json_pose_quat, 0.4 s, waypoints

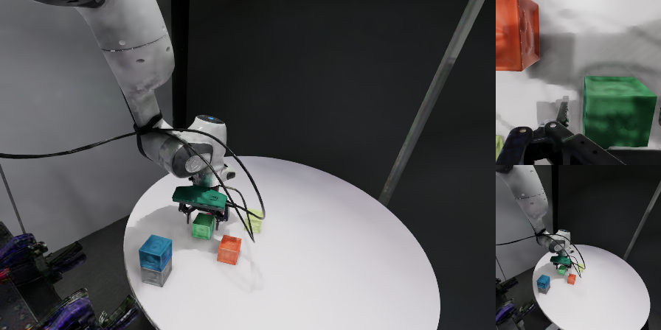R 566 -70 29, -1 0 -100, -46 89 0, 88. Camera 120 -480 573, 75 47 -46, 59 -80 13
{"arm": {"position": [0.566, -0.070, 0.029], "rotation": [0.007, 0.238, -0.971, -0.001], "gripper": 0.088}}

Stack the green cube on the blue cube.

{"arm": {"position": [0.568, -0.071, 0.028], "rotation": [0.002, 0.236, -0.972, 0.000]}}
